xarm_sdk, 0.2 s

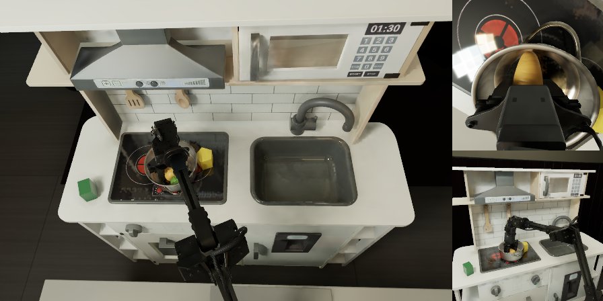R 358 165 26, -6 13 -99, 49 -86 -14, 36. Camera 3 -1 724, 50 4 -87, -2 -100 -6
arm.set_servo_cartesian([358.4, 164.6, 25.7, -172.0, -0.6, 29.4])
arm.set_gripper_position(590)

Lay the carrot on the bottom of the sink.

arm.set_servo_cartesian([359.0, 164.1, 30.3, -172.5, -1.0, 29.3])
arm.set_gripper_position(334)
